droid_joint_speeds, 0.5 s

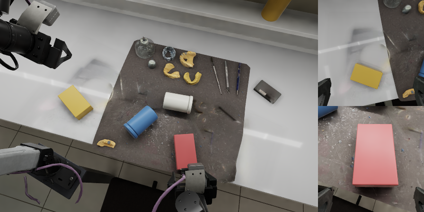R joints 60 61 15 0 22 19, 186 -109 75, 64 38 -66, 53 -85 3, 88. L joints 13 75 91 -78 5 11, 281 360 311, 48 2 -88, 2 -100 -1, 90. Camera 112 -42 761, 32 17 -93, 46 -89 0

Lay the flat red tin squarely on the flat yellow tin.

[-0.04, 0.10, -0.04, 0.15, -0.03, -0.02, 0.00, 0.00, 0.00, 0.00, 0.00, 0.00, 0.00, 0.00]
